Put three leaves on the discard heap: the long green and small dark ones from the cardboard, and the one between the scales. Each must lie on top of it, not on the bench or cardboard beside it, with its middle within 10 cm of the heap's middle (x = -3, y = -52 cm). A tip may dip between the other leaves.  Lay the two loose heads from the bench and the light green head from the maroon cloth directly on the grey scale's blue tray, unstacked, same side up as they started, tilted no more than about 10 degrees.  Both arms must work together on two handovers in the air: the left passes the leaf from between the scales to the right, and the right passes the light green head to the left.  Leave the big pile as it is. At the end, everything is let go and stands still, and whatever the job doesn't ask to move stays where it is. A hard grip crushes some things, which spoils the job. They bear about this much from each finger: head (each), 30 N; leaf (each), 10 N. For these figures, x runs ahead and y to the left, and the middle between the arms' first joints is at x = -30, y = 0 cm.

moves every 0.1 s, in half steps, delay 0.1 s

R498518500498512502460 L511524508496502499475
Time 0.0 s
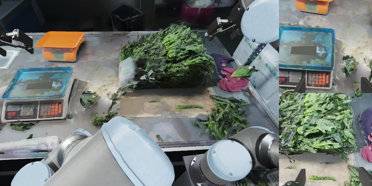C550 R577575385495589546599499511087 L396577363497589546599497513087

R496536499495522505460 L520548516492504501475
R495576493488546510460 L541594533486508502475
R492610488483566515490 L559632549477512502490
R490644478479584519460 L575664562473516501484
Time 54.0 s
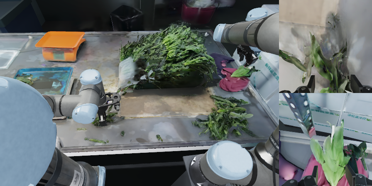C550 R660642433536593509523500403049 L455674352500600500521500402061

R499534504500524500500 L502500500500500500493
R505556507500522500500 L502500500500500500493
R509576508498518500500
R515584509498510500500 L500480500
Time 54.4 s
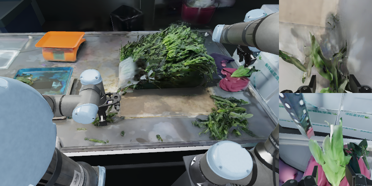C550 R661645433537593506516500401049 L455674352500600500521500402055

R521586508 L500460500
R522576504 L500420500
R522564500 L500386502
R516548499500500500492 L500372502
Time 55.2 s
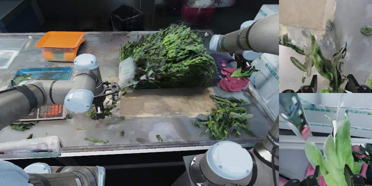C550 R664658435538593505513501401043 L455655352500600500521500402054

R503510496 L500462500
R501508496 L500478502
R501506496 L500488502
R500504498 L500494502
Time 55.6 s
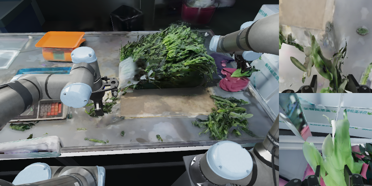C550 R664659435538593505512501401041 L455649352500600500521500402054

hold
hold
hold
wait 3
R500498500500500500490 L482492511500490500500
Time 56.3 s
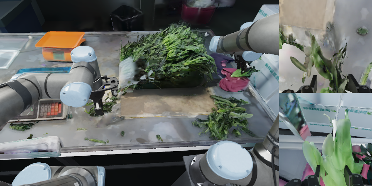C550 R664659435537593505513500401041 L455649352500600500521500402054

R502498500500500500490 L464482522500480500500
R502498500500500500490 L421468547500462498500
L384458569500446498500
R498478500 L351454586500438500500
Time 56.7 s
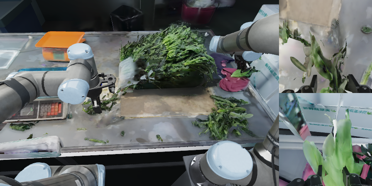C550 R664659435537593505513500401033 L451647355500600500529500404054

R492460499 L327456596500432500500
R484420489 L310462599500432500500
R477386480 L302468602500432500500
R474372473 L296474601498434500500
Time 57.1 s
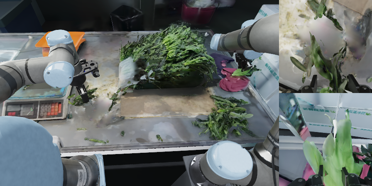C550 R664655434537593505513500401032 L432641366500600501553501415054

R475370469 L294478600498434500500
R478390472 L292484598498434500500
R484410477 L290488598500434500500
R489440484 L290494598500432500500
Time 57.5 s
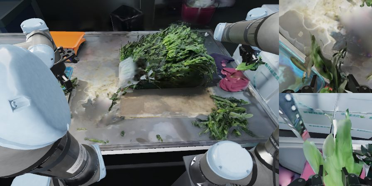C550 R661641431537593505513500401032 L407638379500600500575500433054

R492462490 L289498595500428500500
R495478495 L291502594500422500500
R496488499 L295506592500414500500
R498494502 L329512576500406500500
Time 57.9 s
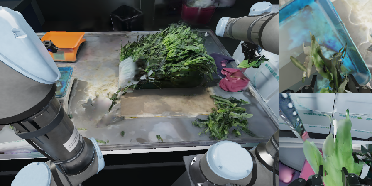C550 R660635429537593505513500401032 L382637391500600500591500458054

R498496502 L362518561500400500500
L408542539500420500500
L443564523498444500500
L469574513500466500500
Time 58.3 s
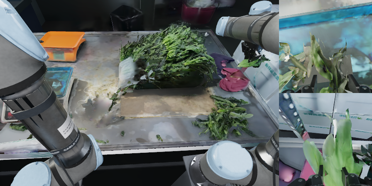C550 R660634429537593505513500401032 L365639399500600500600500495054

L485576505500482500500
L494560501500492498500
L498542500
L500526498
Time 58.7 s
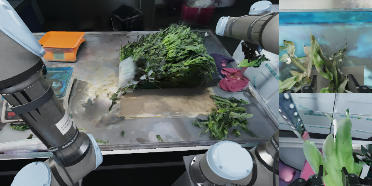C550 R660634429537593505513500401032 L362647400500600501600500506054

L500516498
L500510498
L500506498
hold
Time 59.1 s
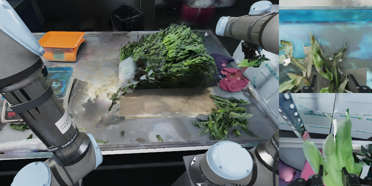C550 R660634429537593505513500401032 L362650400500600501600500506054

hold
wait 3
R489496482500510500500
R478490466500520500500
R447476430500544500500
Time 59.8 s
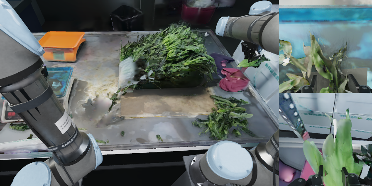C550 R660635429537593505512500401032 L362650400501600500600499506054

R420462401500564500500
R391454378500586500500
R370450362500600500500
R352450359500610500500
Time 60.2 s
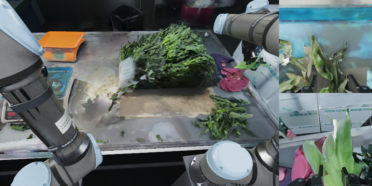C550 R651631418537593495488500401032 L362650400501600500600499506054

R339452361500614498500
R330456369500618498500
R323458376498618498500
R314464389498620498500
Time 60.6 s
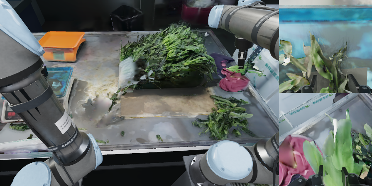C550 R632626402530593479444500417032 L362650400500600500600500506054

R309468398498620498500
R303472409498620500500 L500500500500500500514
R299474419500620500500 L500500500500500500514
R294478426500620500500 L500472500498500500514
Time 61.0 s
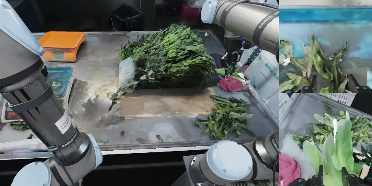C550 R610622390517593467411500455032 L362650400500600501600500506054

R290480433498620500500 L500446500498500500514
R287484441498620500500 L508394499498496500507
R284486448498620500500 L517352497498494500500
R281488454498620500500 L563340491493480495483
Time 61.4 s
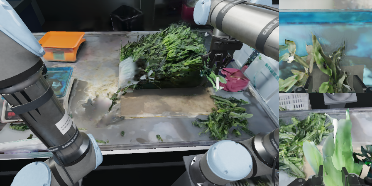C550 R585620382499593463400500504032 L362644400500600500600500507068

R280490460498620500500 L606340484488466490483
R277490465500618500500 L646356475484456487483
R276490467500618502500 L676370468482448485490
R276490471500618502500 L692384460480446484492
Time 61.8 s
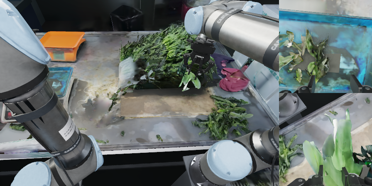C550 R558619377481593469414500552032 L372625399504600496598497518055

R276490471500618502500 L702392456480446484500
R275488473500620502500 L707402451480446484500
R273488473500622502500 L712408449480446484500
R275486473499620504500 L712414445480446484500
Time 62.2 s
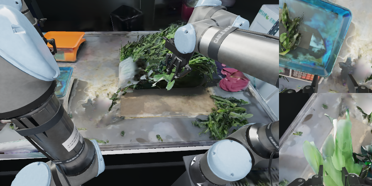C550 R532619375469593481447500585032 L396611394512599490591493540051

R275484473499622504500 L714420446480446484500
R293484474499612504500 L715424444480446484500
R307484475499604504500 L717428442480444484500
R342484477499586504500 L717432440479442482500
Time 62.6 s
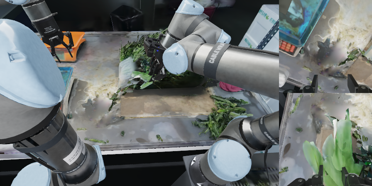C550 R507618372464593498493500600032 L425600387522597486577491563051

R376486480501568504500 L720436439479438482500
R419490486501544504500 L717440440475430479500
R453494492500526502500 L713444439472422477500
R474496496500514502500 L681468448470418474500
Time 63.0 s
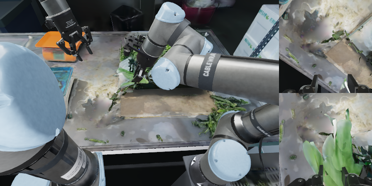C550 R494616370464593507518500598032 L448593381532594486560492580051

R488498498500508500500 L648490457468416474500
R494498499 L618534466475436479500
R496498499 L596570474484456487500
L575582478489474492500
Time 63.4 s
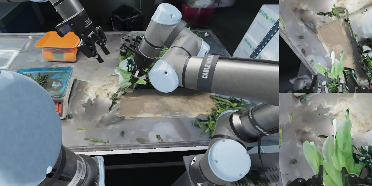C550 R491616370464593508523500597032 L467591376545588488531498595051

L560582484494488497500
L541560489496494497500
L526540492
L513524494
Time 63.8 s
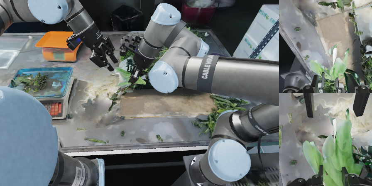C550 R491616370464593509523500597032 L475600374548587489523500597051

L507512497
L505508497
L502504498
hold
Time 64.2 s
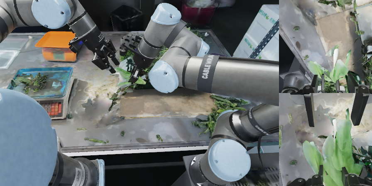C550 R491616370464593509523500597032 L476602374549587489523500597051

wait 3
L511518498
L521536496
L534556494
L540570493
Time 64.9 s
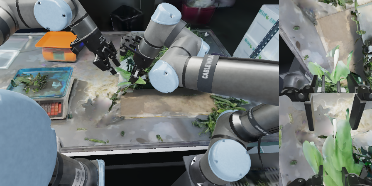C550 R491616370464593509523500597032 L477604373549587488523500597051

L538566492
L534558494
L523542494500500500491
L517530497500500500491
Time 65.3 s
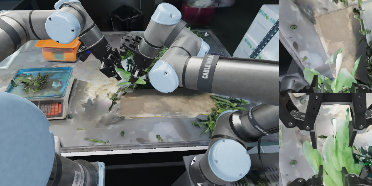C550 R491616370464593509523500597032 L482612372549587488523500597051

L511518498500500500491
L506512499
L502506500
hold
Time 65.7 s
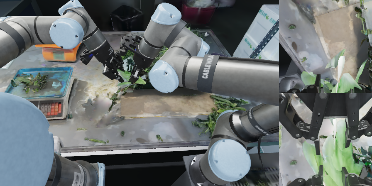C550 R491616370464593509523500597032 L483615372549587488523500597042

hold
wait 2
L500500500500500500491
L500500500500500500491
L500500500500500500491
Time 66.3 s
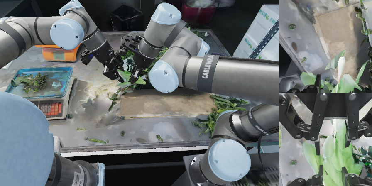C550 R491616370464593509523500597032 L484615372549587488523500597042

hold
L500500500500500500495
hold
hold
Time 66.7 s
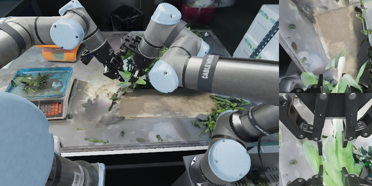C550 R491616370464593509523500597032 L484615372549587488523500597034

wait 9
R500500500500498502515
R500500500500498502515
R500500500500498502515
R500500500500500500515
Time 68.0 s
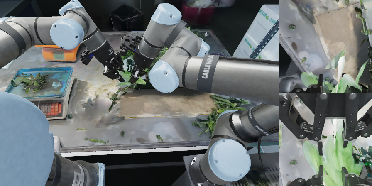C550 R491616370463593508523500597036 L484615372549587488523500597034

R502500500500500500506
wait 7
R508478499
R517456497
R538412494
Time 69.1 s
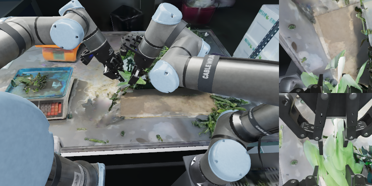C550 R492616370463593508522500597047 L484615372549586488523500597034

R554374491
R595372492 L473500505
R631380494 L447500513
R664410492 L394502526500512500500
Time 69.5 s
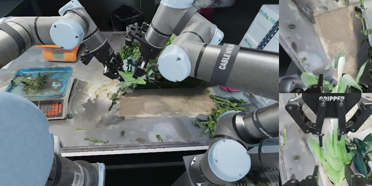C550 R498604369464593508522500597047 L483615372549586488523500597034

R685438489 L351504539500522500500
R681464489 L317510550500538500500
R669480487 L297516556500550500500
R636494487 L287524561500558500500
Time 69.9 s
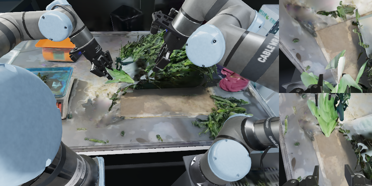C550 R519595368463593508522500597047 L467616377548587484530500595034

R608502488 L282530564500562500500
R568504492 L280538565500562500500
R541504495 L279542567500564500500
R521502497 L279548569500564500500
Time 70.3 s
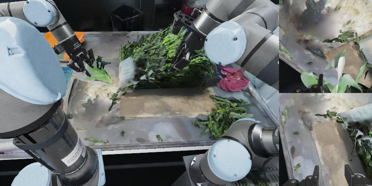C550 R533594367463593508522500597047 L442620384542587473553500585034

R510502500 L281552570500566500500
R504500499 L283556572500568498500
L283560572498572498500
L287562571498580500500
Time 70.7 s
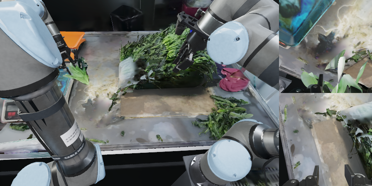C550 R535595367463593508522500597047 L415626393533587463574500567034

L289564571498588500500
L321556560500596500500
L353548550500602500500
L401558534500582500500
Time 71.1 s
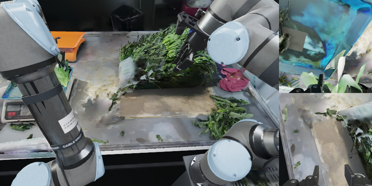C550 R535595367463593508522500597047 L391633401518587454593500537034

L439572522498560500500
L469576513498536500500
L485576505498520500500
L494558501500510500500
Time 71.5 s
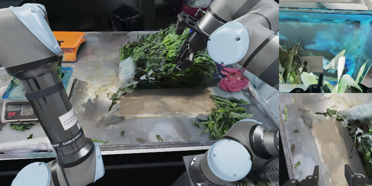C550 R535595367463593508522500597047 L381641404505587450600500509034

L498538500
L500522500
L500512500
L500506500
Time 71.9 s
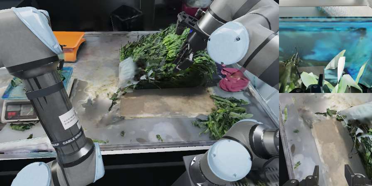C550 R535595367463593508522500597047 L381646405503587450600500506034

hold
hold
hold
hold
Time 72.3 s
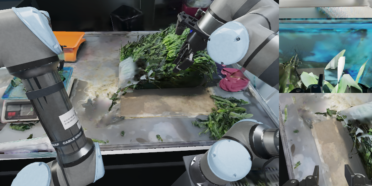C550 R535595367463593508522500597047 L381647405503587451600500506034

hold
L500498500498500500514
L500498500498500500514
L500498500500500500514
L500498502500500500514
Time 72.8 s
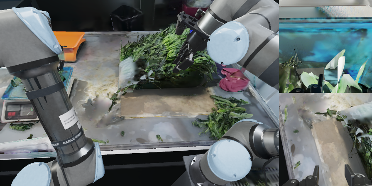C550 R535595367463593508522500597047 L381647404503586450600500506037

L500500500500500500507
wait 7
L499474508
L500448514
L500394524
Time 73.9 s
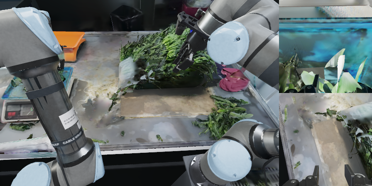C550 R535595367463593508522500597047 L381646405503586450600500506048

L498350532
L503334509
L505330485
L506360466
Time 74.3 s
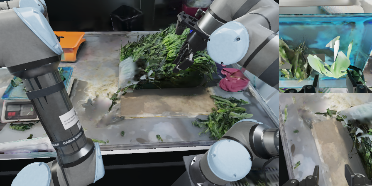C550 R535595367463593508522500597047 L381632407503586450600500506048

L506388456
L502426464
L500454476
L500474486
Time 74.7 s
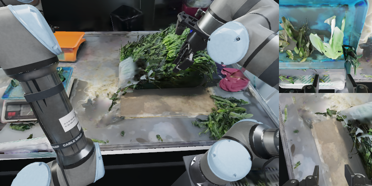C550 R535595367463593508522500597047 L382618403503586450600500506048

L499486492
L499490496
L498494498
L498496498
